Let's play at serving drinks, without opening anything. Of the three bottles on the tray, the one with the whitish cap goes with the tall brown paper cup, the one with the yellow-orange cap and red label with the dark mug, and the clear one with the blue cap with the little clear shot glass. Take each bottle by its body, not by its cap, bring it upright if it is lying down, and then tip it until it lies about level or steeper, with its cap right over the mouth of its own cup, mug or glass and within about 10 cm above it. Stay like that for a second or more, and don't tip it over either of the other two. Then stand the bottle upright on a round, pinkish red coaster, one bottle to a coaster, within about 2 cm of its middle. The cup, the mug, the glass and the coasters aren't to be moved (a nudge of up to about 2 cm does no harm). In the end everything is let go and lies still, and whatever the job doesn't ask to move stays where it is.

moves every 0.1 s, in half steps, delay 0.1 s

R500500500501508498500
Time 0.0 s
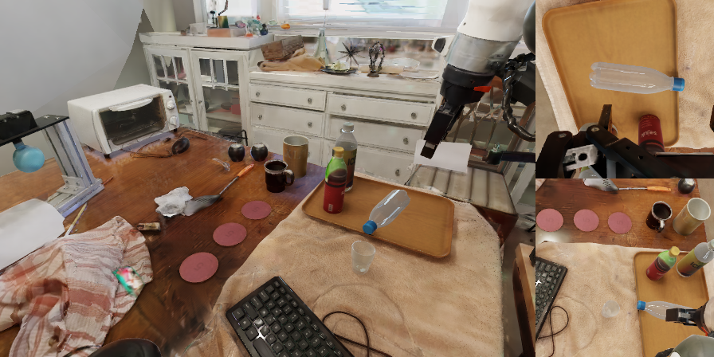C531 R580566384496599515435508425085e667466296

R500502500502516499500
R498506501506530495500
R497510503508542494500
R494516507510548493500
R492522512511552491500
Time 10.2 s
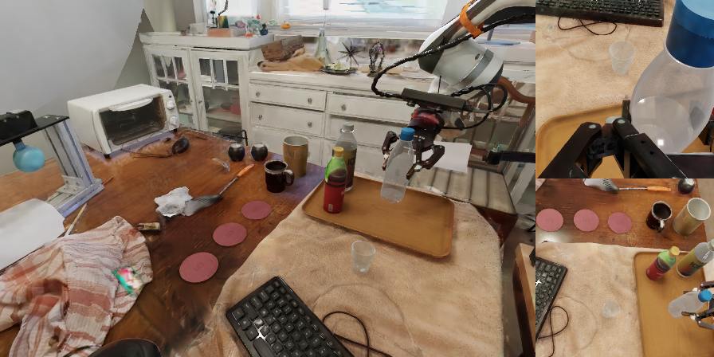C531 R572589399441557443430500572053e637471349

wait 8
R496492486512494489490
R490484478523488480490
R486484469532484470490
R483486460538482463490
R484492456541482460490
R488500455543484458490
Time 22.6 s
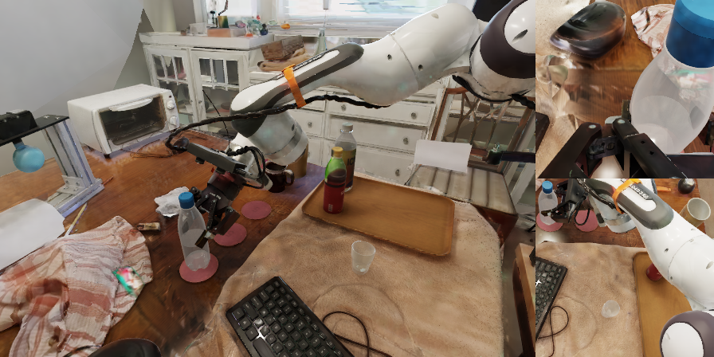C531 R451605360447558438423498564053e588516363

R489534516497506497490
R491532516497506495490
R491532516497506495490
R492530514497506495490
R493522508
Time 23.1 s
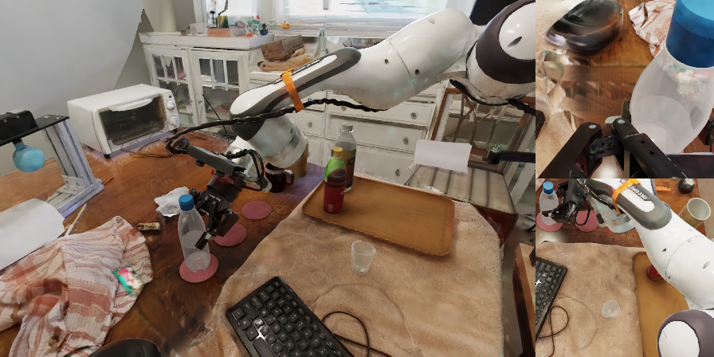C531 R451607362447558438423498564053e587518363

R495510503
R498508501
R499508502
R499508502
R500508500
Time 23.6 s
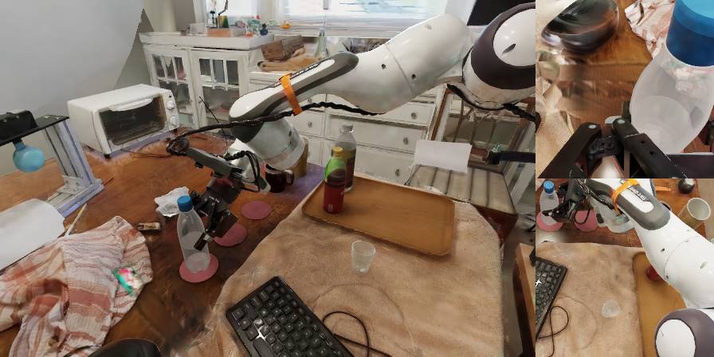C531 R450608362447558438425501566053e586519363

R502508501
R502508501502500501532
R502508501502500501532
R502508501502500501532
R502506501502498501524
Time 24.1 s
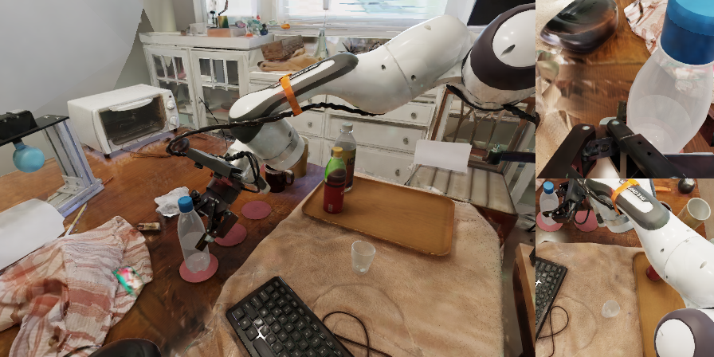C531 R450609362447558439425501566065e586520363

R502500501502498501515
R502496501501498502507
R502494499
R502496499
R502496499
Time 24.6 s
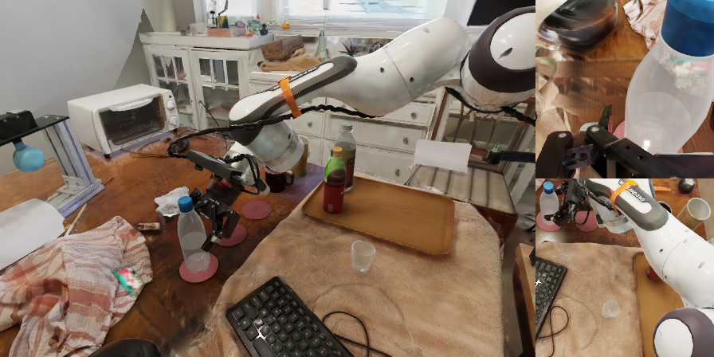C531 R450610363447559439424500566085e586520363

R502496499
R502496499
R502496499
R502496499
R514480510
R525462522
R547430547
R569404564
R575374557497500497500
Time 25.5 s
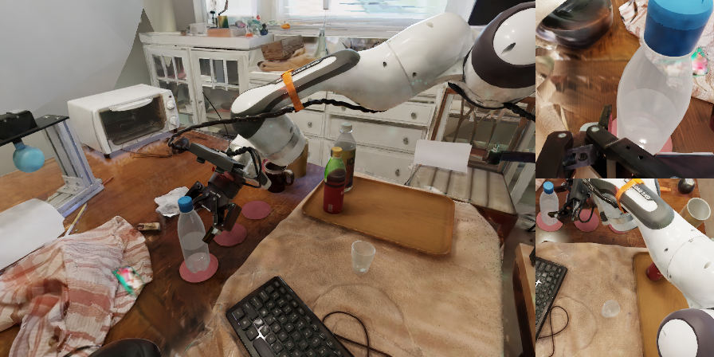C531 R451605367445559440425498566085e588518364

R575356543497502495500
R575352528497506495500
R576354518498508493500
R589366522496508493500
R602378530496508491500
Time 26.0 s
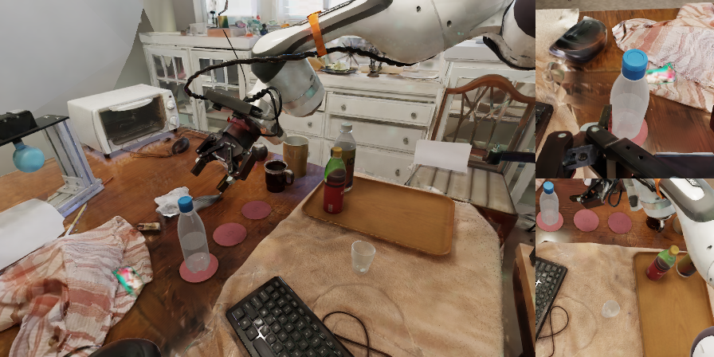C531 R459579379443558442427496568085e598502365

R617392541496510491500
R624402547496510493500
R619422543496510493500
R610438536496508493500
R600450529495506494500
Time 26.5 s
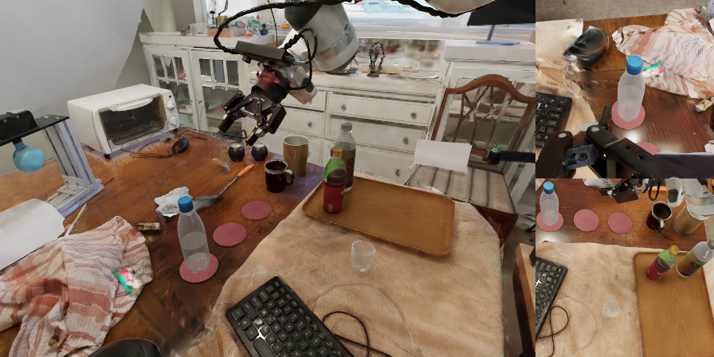C531 R476559391441559445430497572085e611488361

R573468513497504495500
R570472516497504497500
R574474519
R583470529499504498500
R570474523
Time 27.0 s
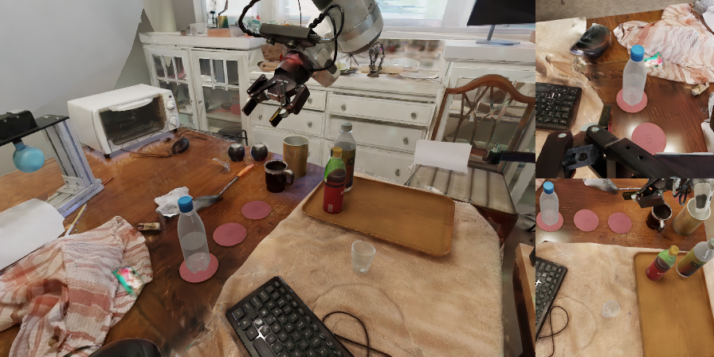C531 R489553398440559446433499574085e618482359

R574474526
R576476524498504499500
R585476531
R570480523
R574482526498504499500
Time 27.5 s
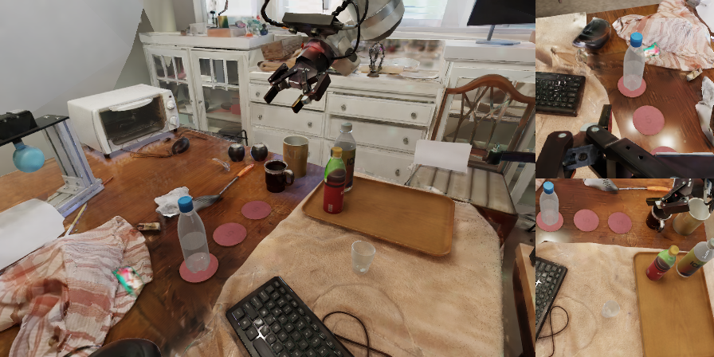C531 R501548407439560448435499576085e624478357

R574484526
R583484530498504499500
R567486520
R570488523
R572492525498504501500
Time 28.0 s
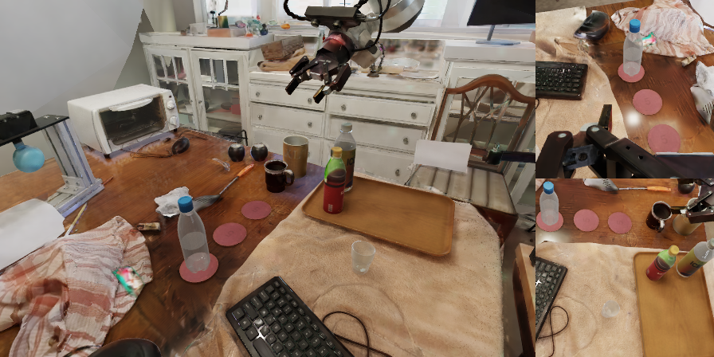C531 R512546414438560450437500578085e628476356

R580494532
R566494523
R568496524498504501500
R569498527
R578500531499504502500
